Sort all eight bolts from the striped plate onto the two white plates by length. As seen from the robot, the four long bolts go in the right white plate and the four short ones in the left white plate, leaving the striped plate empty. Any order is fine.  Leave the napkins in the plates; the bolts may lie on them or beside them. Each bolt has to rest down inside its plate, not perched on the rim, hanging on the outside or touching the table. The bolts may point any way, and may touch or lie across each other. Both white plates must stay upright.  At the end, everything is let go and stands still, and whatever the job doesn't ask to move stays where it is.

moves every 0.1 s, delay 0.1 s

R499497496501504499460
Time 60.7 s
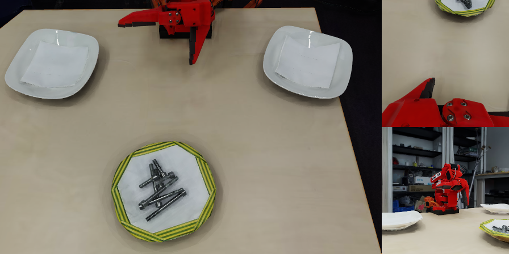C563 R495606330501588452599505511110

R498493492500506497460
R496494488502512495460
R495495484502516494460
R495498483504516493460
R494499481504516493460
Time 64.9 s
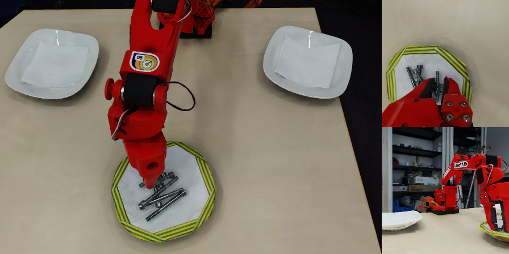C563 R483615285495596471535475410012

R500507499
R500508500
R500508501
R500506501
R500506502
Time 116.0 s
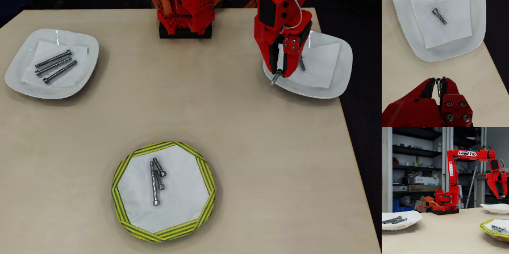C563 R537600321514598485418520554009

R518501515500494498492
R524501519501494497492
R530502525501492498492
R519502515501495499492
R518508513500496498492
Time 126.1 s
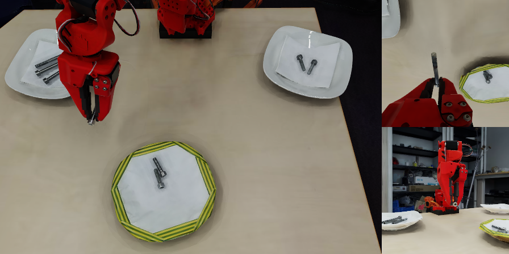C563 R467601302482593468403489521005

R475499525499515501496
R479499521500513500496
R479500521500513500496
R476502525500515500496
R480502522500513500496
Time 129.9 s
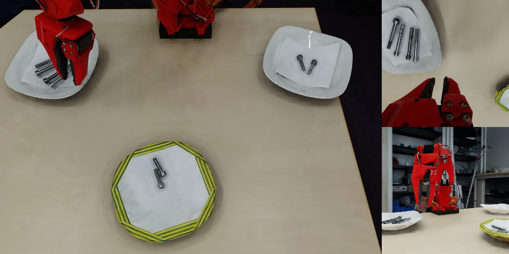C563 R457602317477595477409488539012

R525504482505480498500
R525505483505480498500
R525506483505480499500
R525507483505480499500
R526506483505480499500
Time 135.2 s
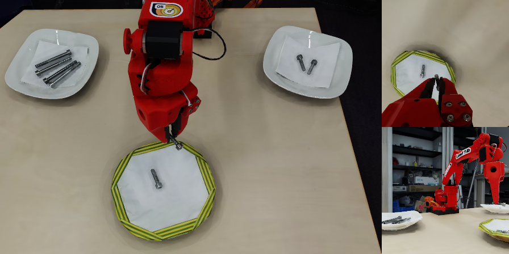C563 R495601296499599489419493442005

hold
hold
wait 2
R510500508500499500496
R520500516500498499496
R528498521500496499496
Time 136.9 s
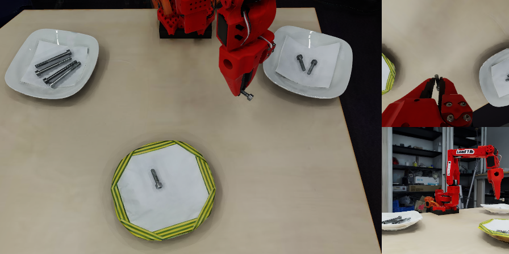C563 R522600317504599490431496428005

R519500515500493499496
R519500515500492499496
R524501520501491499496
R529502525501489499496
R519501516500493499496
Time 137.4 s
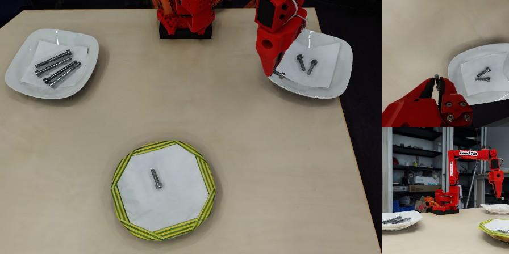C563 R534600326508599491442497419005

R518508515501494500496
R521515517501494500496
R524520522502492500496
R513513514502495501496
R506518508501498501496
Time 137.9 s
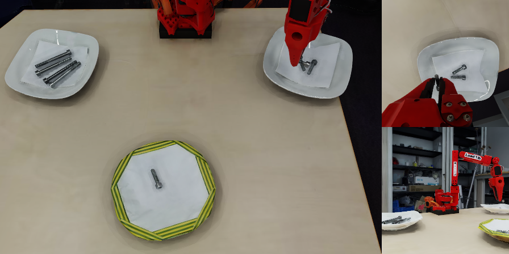C563 R544605334512599492451499413005

R506526505501500501496
R502523506502499503496
R500514503
R499506501501500501514
R499503501500500501508
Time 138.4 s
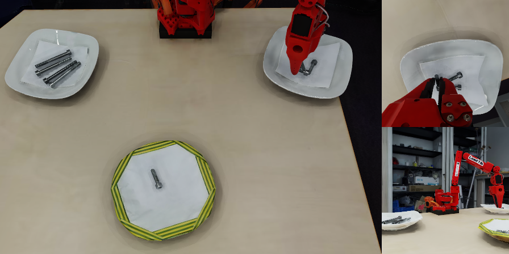C563 R547613336511599493453499412006

R500501501500500500505
hold
hold
hold
R498491500500501501500
R497481499
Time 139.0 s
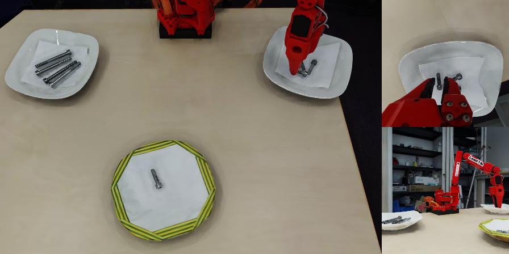C563 R546613336510599494453499412013

R493469490499507499500
R488463481499513498500
R492475485498510498500
R497491491498505498500
R499498497
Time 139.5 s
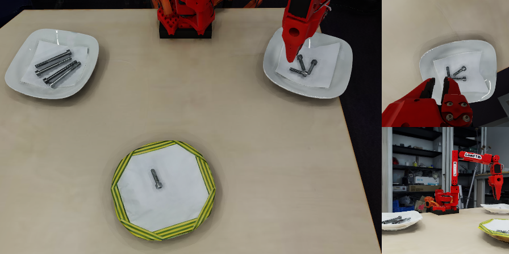C563 R542603334508600494446499416013

R499498497
R499498497
R499498497
R499499498
hold
hold
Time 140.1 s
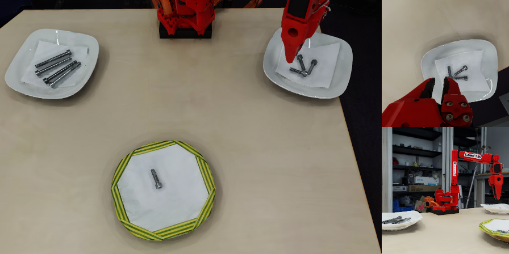C563 R542603333508599494445499417013

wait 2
R491500491499504500500
R481501482499508499500
R474501477498512499500
R472503476498512500500
R471503475498512500500
R480503484499508501500
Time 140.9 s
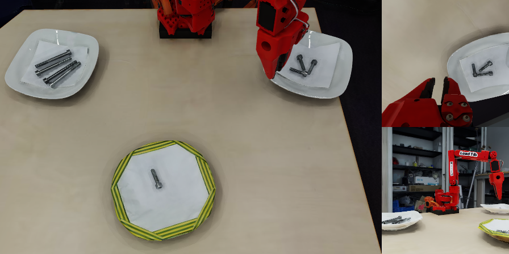C563 R532602323509599488431498428013

R480503485499508501500
R475504481499509501500
R470504477499512501500
R480503484499508501500
R480504485500507501500
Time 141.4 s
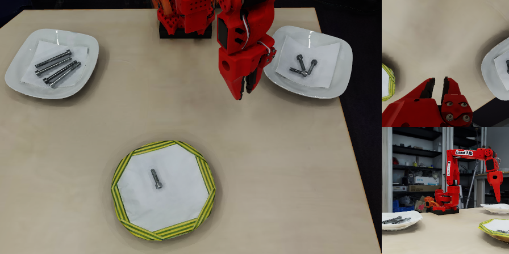C563 R521603314506599485419496441013

R476503479498507501500
R471504476498509501500
R480504484499506501500
R480503484499505501500
R475503479499505502500
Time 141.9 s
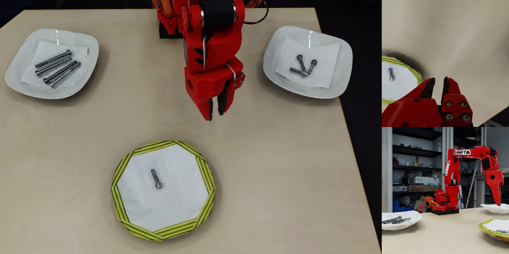C563 R510604305503598481413493452013

R471504477499506502500
R480505486501504501500
R481506487501502501500
R480507484500501502500
R480508484
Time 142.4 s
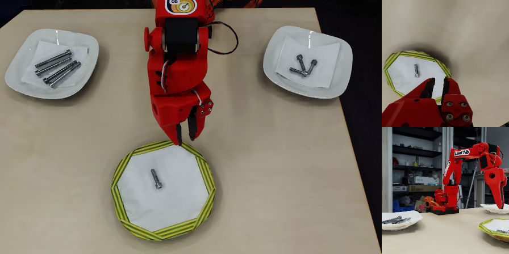C563 R499605295499597477410490459013

R484507488501501501500
R487506490
R493505496
R496507497501499500500
R496509496
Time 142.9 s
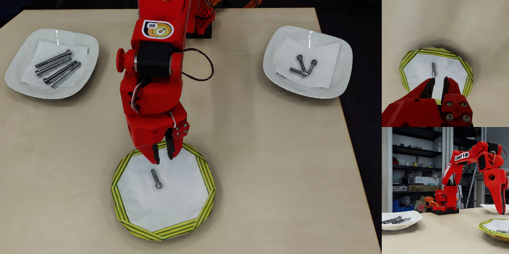C563 R492606289497597477409488461013

R496509496
R496508497501499500500
R497507497
R496508498500499500500
R497507498
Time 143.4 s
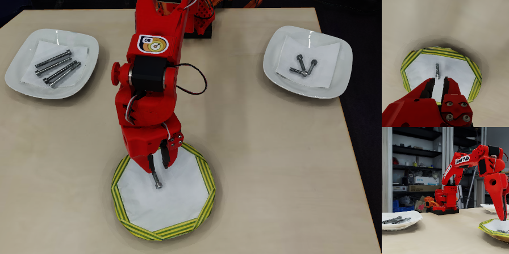C563 R490609287497597476409487461013

R498505499
R500504500
R500502501
R500502501
R500502501
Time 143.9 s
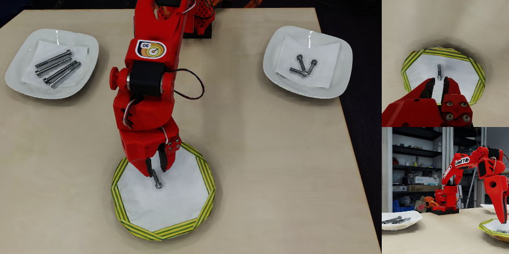C563 R490610286496597475409487461013

R500503502
R500502501
hold
R499506499
R498512499501501500500
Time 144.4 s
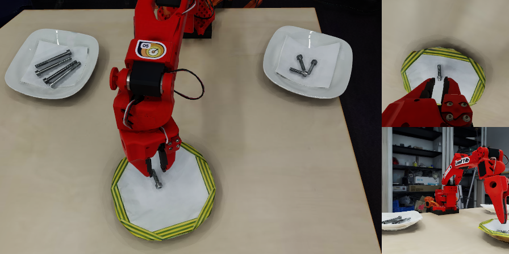C563 R490610286496597475409486460013

R499514500
R499513499
R500508498
R500507499
R501505500501500500488
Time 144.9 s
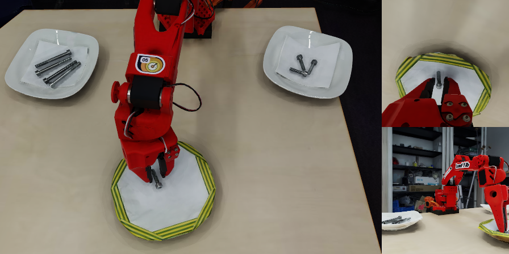C563 R489615286496597477409487461013

R500504501501500500488
R500503501501500500495
R500503501
R500502500
R500502501
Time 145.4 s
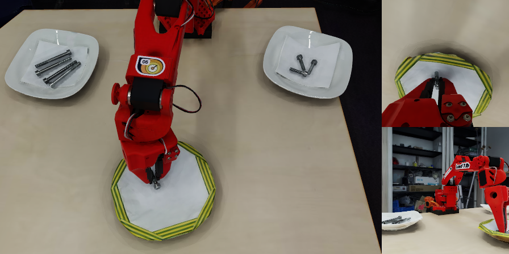C563 R489616285496597477409487461005

R500497502
R500490503
R504477504500499500496
R507467505499497500496
R514465508497495500496
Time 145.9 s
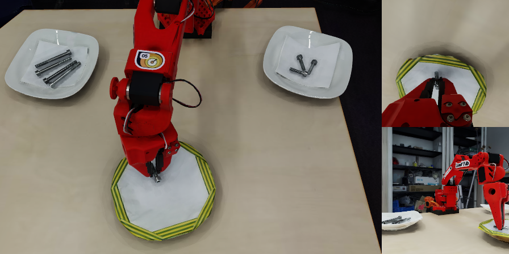C563 R490612288497598481409489460005

R521468512497492500496
R516481509498494500496
R509490502497497500496
R504497501
R503496499
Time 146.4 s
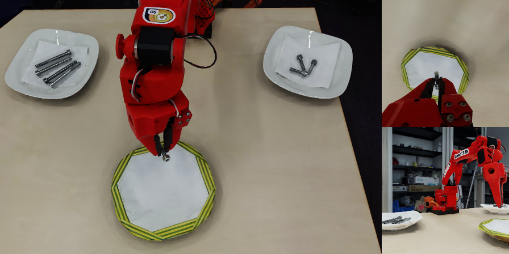C563 R493602291498597478411488457005

R503497498
R504497499
R503498499
R502499499
hold
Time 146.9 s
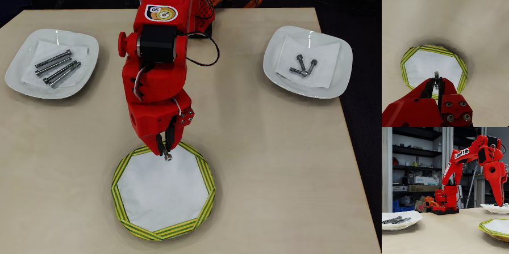C563 R494602291498597477411487456005

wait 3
R509498508500503498496
R518496516499507497496
R525496523499507496496
R527497524498507495496
R528497525498507495496
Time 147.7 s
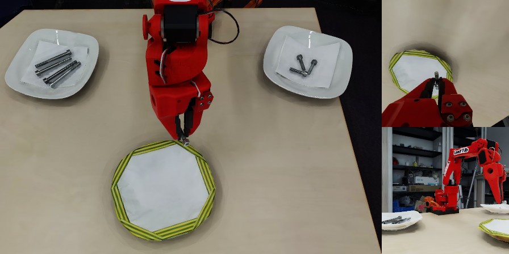C563 R501601297500597476407491464005

R517498515498503497496
R517498515499502497496
R522500521500504495496
R527499525499503494496
R516499516499502496496
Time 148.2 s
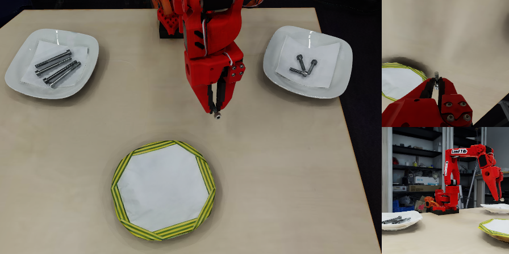C563 R513600307506596473404498473005

R516499516500501496496
R522500522501502495496
R528499526501499494496
R517499516500499496496
R516500516501498497497
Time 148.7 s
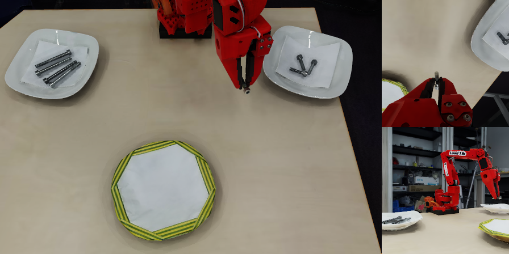C563 R523600317513595473403506475005

R522500522502499495496
R527500527503498494496
R516500516501498496496
R515501517502498497497
R521502522504499496496
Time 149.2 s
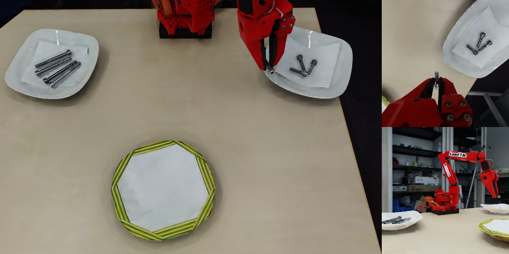C563 R533599326521595476405515474005

R527502527504497495496
R525509527505498495496
R523516526505499496497
R520521525506500498496
R514525517505500499497
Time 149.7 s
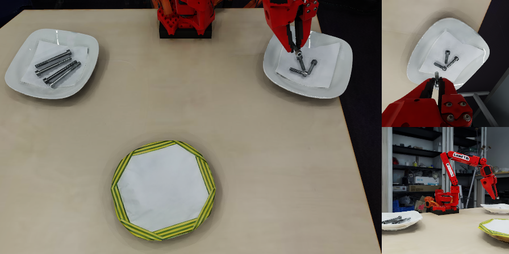C563 R546602337533593482407528475005

R507530511504501501496
R500524506503502502496
R497515503502501502497
R498507501501501501514
R497504501501501502508
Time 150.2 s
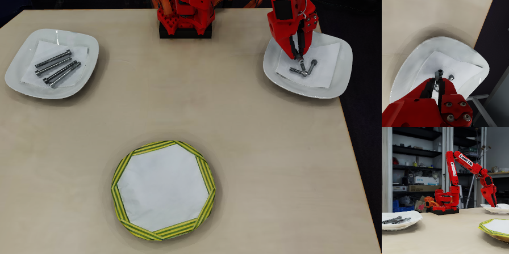C563 R550611341535592485408531477005

R498503501501500502505
R498503501
R498502500
R498502500
R497493501
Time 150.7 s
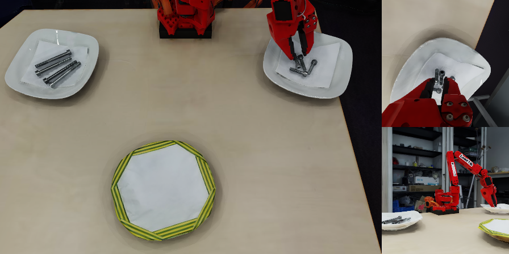C563 R550612341534593485408531477012

R496483501
R496467501499500498528
R494457502499500498528
R492456503499500496520
R489462505499500497505
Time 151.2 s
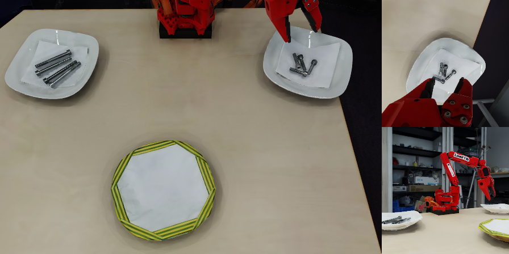C563 R545601343529595487406526478037

R493479503
R500491500499500497500
R501498500
R500498500
R500498500
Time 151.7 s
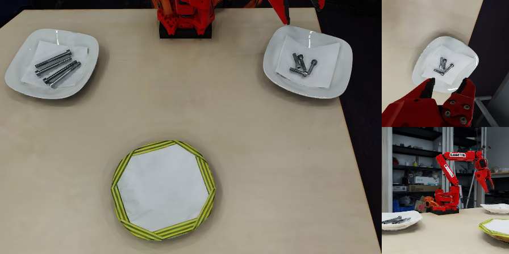C563 R543594344531594487406527478040

hold
hold
hold
hold
hold
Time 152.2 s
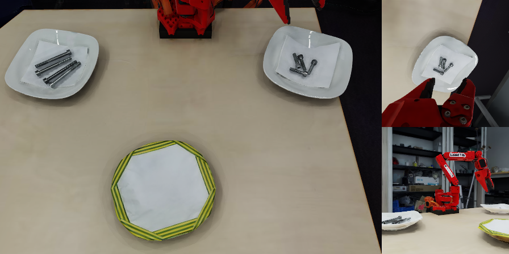C563 R543594344531594486407528478040

hold
hold
hold
hold
hold
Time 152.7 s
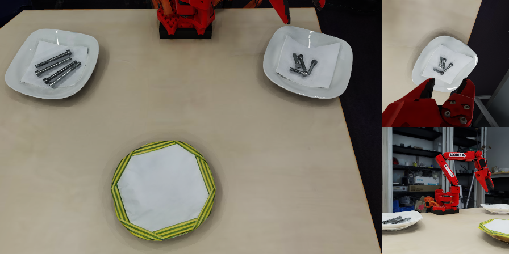C563 R543593344531594486407528478040

hold
hold
hold
hold
hold
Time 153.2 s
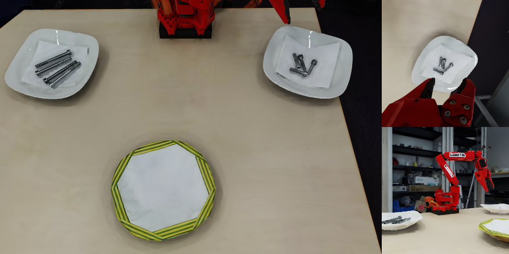C563 R543593344531594486407528478040

done
